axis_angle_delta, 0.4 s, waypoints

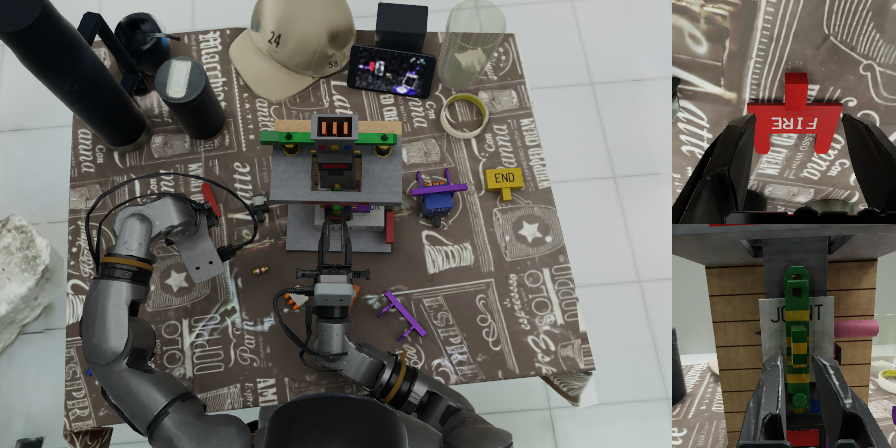R 305 18 158, 97 -3 24, -2 -100 -4, 17. L 327 246 55, 17 8 -98, -43 90 0, 48. Camera 103 1 873, 27 2 -96, 1 -100 -2

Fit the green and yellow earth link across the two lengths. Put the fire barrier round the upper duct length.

right gripper: 1.6
left position: 0.5 0.3 -4.1; rotation: 0.62 0.79 0.05 0.2; gripper: 3.1
